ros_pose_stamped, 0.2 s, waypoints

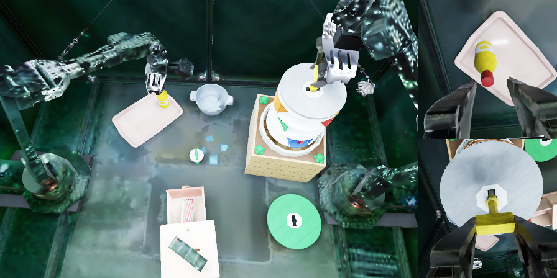R 157 -249 422, -1 -1 -100, -100 6 1, 42. L 310 165 125, -1 3 -100, -100 0 1, 39. Camera -232 -27 927, 41 2 -91, 5 -100 1
right_pose: {position: {x: 0.1575, y: -0.2494, z: 0.4223}, orientation: {x: 0.685, y: -0.728, z: 0.002, w: 0.008}}
right_gripper: {position: 0.0424}
left_pose: {position: {x: 0.3101, y: 0.1649, z: 0.1253}, orientation: {x: -0.708, y: 0.706, z: 0.012, w: 0.008}}
left_gripper: {position: 0.0393}

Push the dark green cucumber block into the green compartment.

right_pose: {position: {x: 0.1572, y: -0.2494, z: 0.4222}, orientation: {x: 0.686, y: -0.728, z: 0.001, w: 0.008}}
right_gripper: {position: 0.0000}
left_pose: {position: {x: 0.3014, y: 0.1448, z: 0.1624}, orientation: {x: -0.707, y: 0.704, z: -0.060, w: 0.018}}
left_gripper: {position: 0.0517}
